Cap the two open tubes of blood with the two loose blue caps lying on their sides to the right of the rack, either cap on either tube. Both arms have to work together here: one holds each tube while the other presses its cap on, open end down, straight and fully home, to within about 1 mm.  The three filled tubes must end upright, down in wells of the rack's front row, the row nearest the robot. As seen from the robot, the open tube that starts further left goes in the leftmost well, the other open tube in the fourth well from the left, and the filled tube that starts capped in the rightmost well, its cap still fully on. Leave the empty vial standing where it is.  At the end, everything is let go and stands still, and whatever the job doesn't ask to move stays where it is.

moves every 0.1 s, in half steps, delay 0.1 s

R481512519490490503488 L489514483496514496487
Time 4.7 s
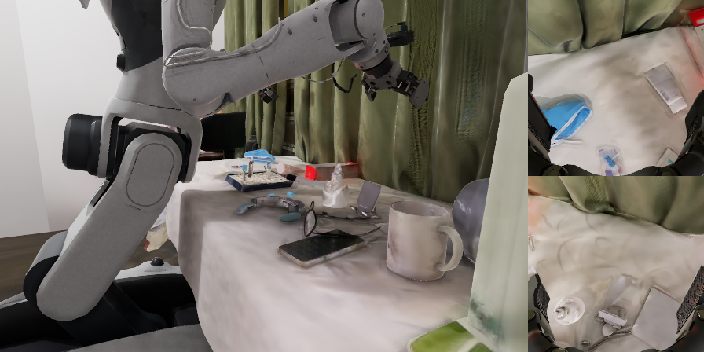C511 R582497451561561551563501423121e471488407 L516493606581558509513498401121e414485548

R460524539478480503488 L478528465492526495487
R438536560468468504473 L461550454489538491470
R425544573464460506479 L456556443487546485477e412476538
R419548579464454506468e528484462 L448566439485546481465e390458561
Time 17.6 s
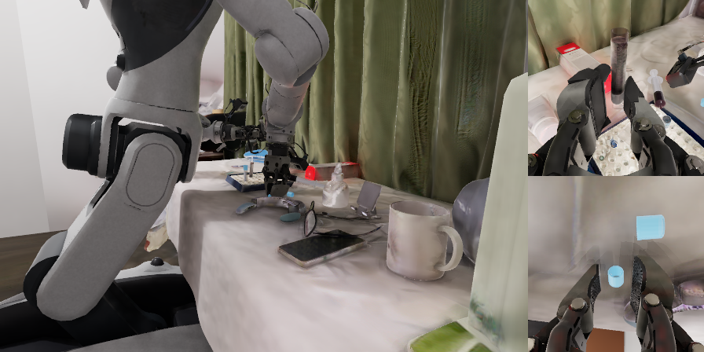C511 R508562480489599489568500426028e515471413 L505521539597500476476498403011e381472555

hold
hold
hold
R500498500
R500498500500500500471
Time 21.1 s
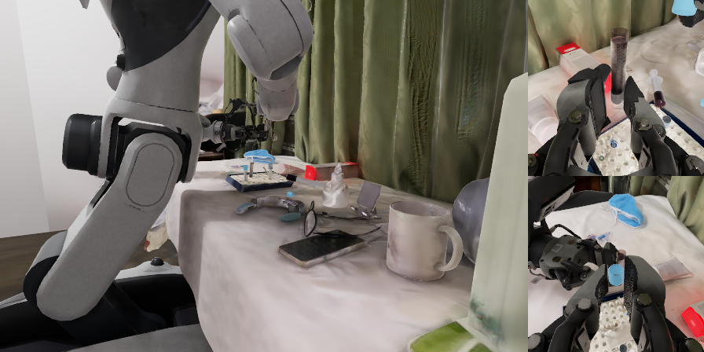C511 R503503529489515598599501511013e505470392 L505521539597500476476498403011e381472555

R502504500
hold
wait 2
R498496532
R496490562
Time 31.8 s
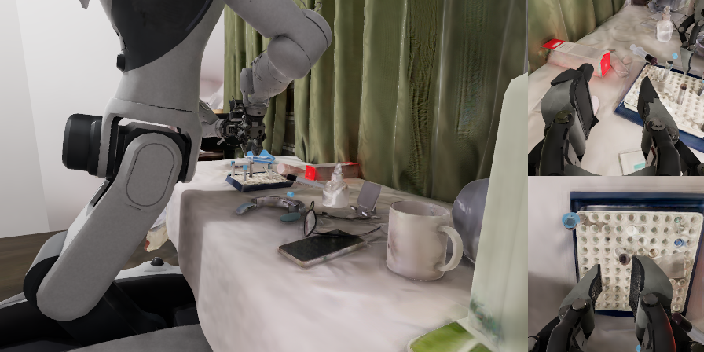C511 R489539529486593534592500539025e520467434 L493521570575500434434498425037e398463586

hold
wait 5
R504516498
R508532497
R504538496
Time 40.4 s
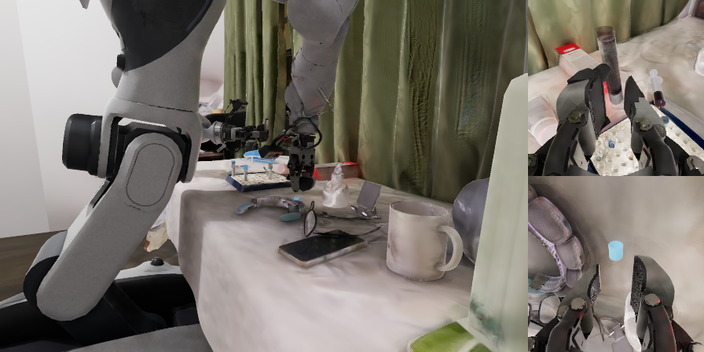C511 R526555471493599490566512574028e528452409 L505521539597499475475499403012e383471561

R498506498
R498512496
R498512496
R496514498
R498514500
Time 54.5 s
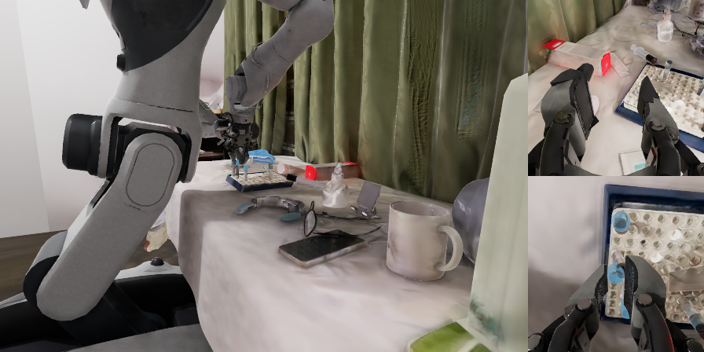C511 R479546525487595529589499545014e528445453 L493521570575499434434498425037e399463587

R498514498
R500500500
R500500500
hold
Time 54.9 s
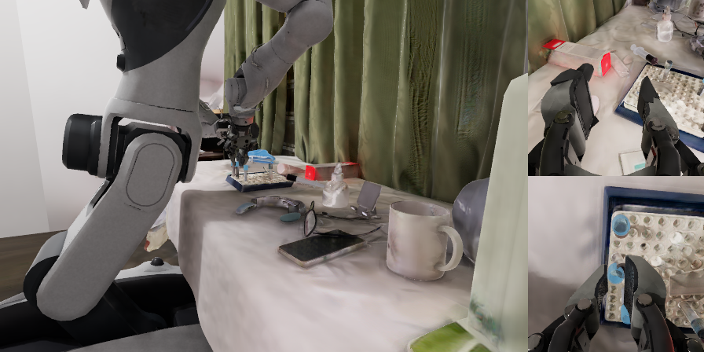C511 R478547525487595530589498545014e528446454 L493521570575499434434498425037e399463587

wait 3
R502500498
R502500496
R500504494
R500508494
R500512494
R501514492
R501514490
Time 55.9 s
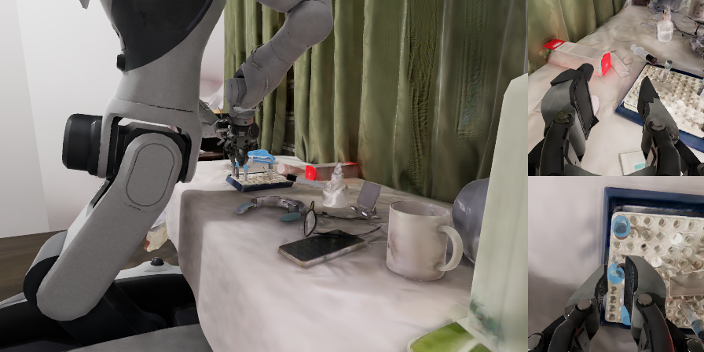C511 R478547526487594530589498545014e528446454 L493521570575499434434498425037e399463587

R500500500500500500490
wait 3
R500502500500500500514
R500502500500500500512
R500502498500500500510
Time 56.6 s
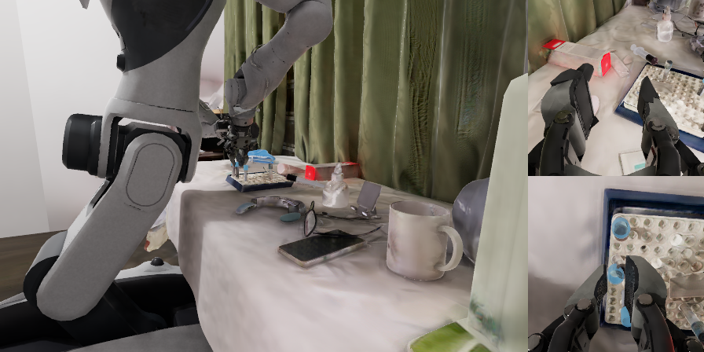C511 R478547526487594530589498545020e528446454 L493521570575499434434498425037e399463587

hold
hold
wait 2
R502472500
R504446500
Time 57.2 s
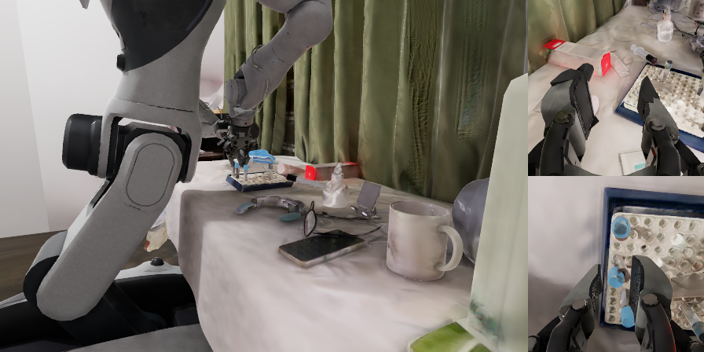C511 R478546525486595529589499545025e529445452 L493521570575499434434498425037e399463587

R550448497502504500500
R591468488504508502500
R623488480504512502500e531480422
R625496480504510502500e523490422
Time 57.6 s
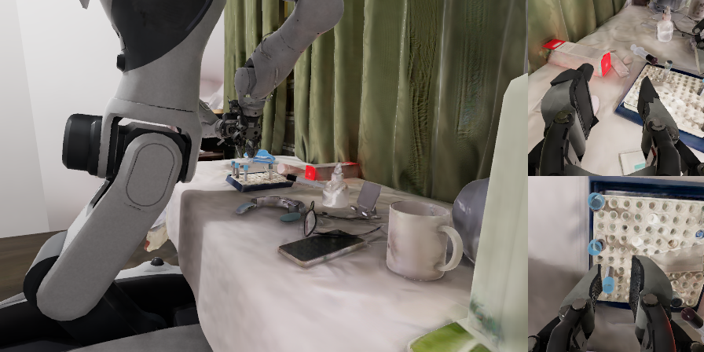C511 R490539522485594531590500543025e533440445 L493521570575499434434498425037e399463587

R605502485502510500500
R581502489502510500500
R540498497
R520498501
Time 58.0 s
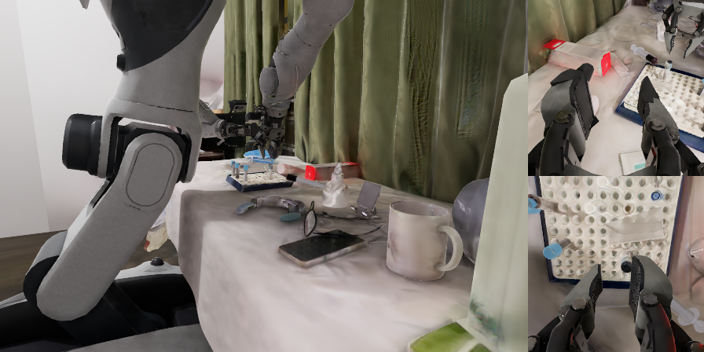C511 R506540520486593533592500539025e536438436 L493521570575499434434498425037e399463587

R506498504
R504498502
R504498502
R504498502
R504498504
R504498502
hold
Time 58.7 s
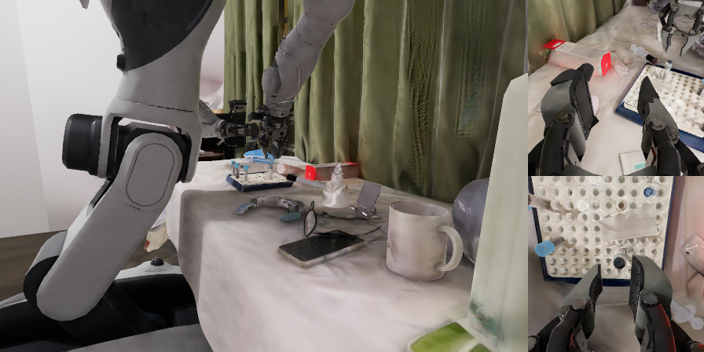C511 R506540520486593534592500538025e536438436 L493521570575499434434498425037e399463587

hold
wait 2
R500516502
R502530502
R500538500
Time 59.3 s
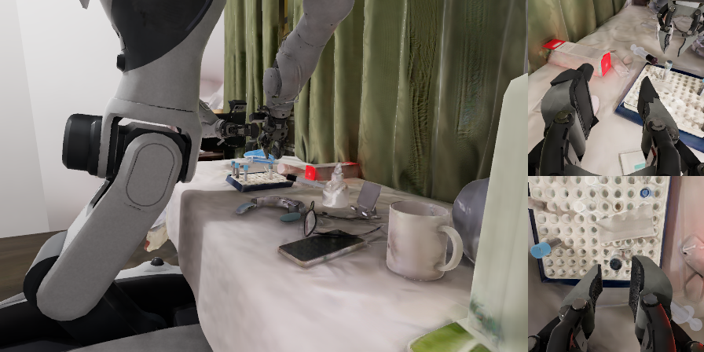C511 R507541521486593534593500538025e535439436 L493521570575499434434498425037e399463587

R498536498
R496528498
R496522496
R496512498498498500474
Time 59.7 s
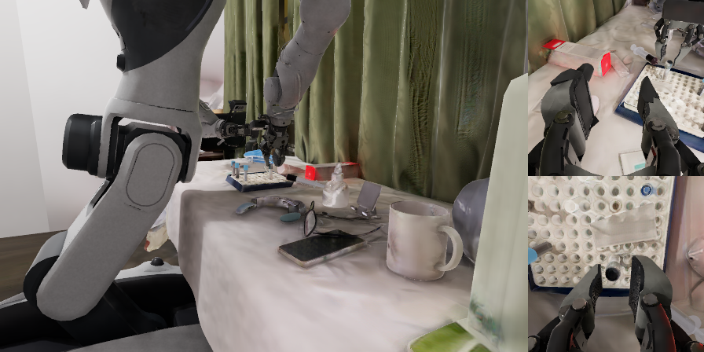C511 R507547521486593534593500538025e534442438 L493521570575499434434498425037e399463587

R496506498498498500474
R496502498500498500486
R498502498500500500487
R498502498500500498487
R498502498500500498487
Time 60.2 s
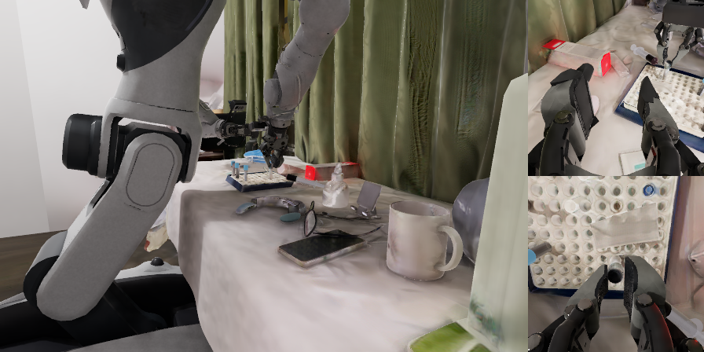C511 R507547521486593534592500538014e534443438 L493521570575499434434498425037e399463587

R496502498
R498502498
R498502498
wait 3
R498496500
R500488502
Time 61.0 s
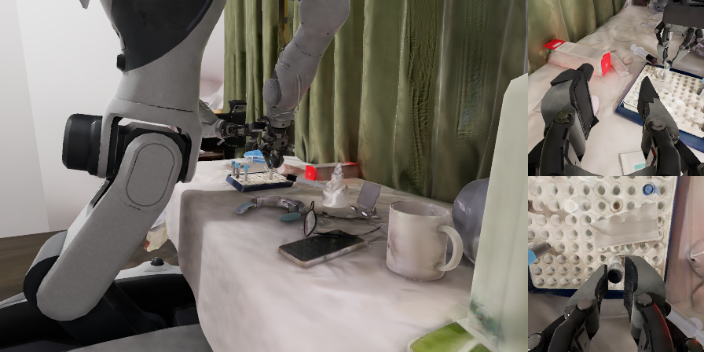C511 R507547521487593534592499538014e534442438 L493521570575499434434498425037e399463587

R502476506
R505466510
R507458510
R507454508
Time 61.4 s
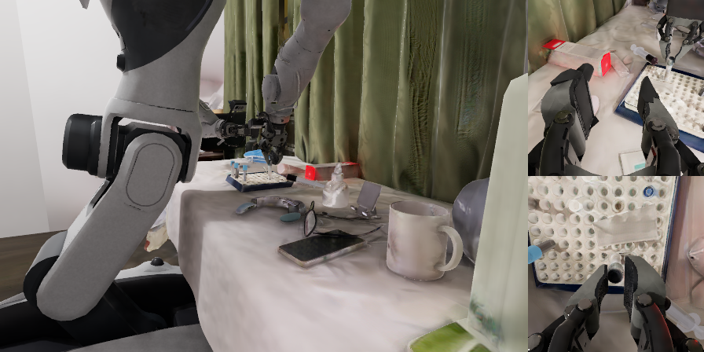C511 R506543521486593533592500539014e535440437 L493521570575499434434498425037e399463587

R483456485
R458458465
R434474444e503508450
R428488437e499520448
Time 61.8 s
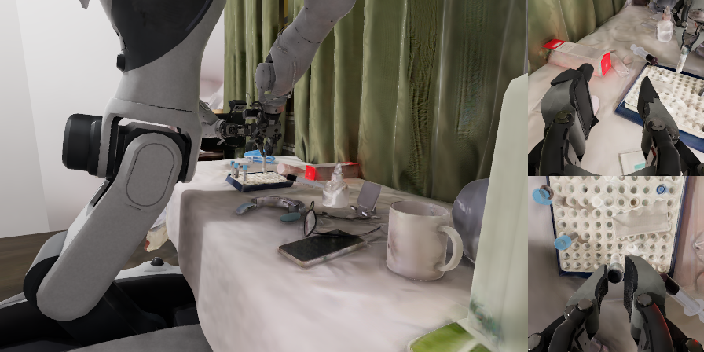C511 R500537516487593533592499538014e536438433 L493521570575499434434498425037e399463587

R428508441
R438522448
R466528470
R487528491
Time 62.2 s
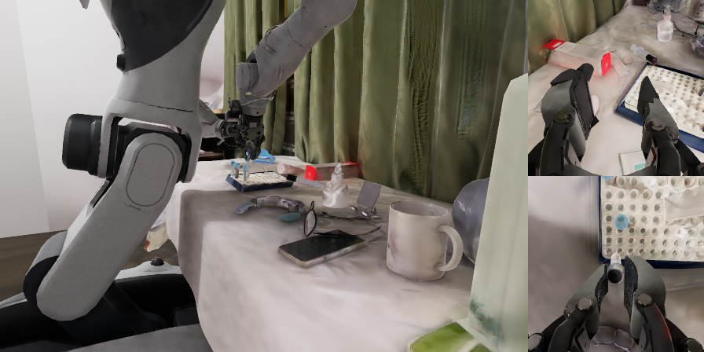C511 R488539505487593534592499539014e535442427 L493521570575499434434498425037e399463587

R504516504
R506504504
R506498506
R506498506
